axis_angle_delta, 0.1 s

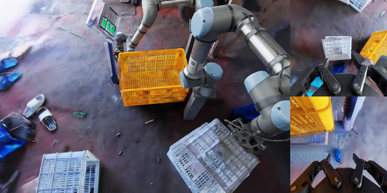R 722 -198 136, -1 41 -91, 100 2 0, 78. L -6 786 956, 0 0 -100, 60 -80 0, 88. Camera 381 1008 1749, 3 -45 -89, -100 -7 0

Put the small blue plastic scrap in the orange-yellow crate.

right position: -1.5 -1.1 -5.5; rotation: -0.01 -0.07 -1.00 1.1; gripper: 7.8
left position: 0.0 0.0 0.0; rotation: -0.46 -0.04 0.89 0.1
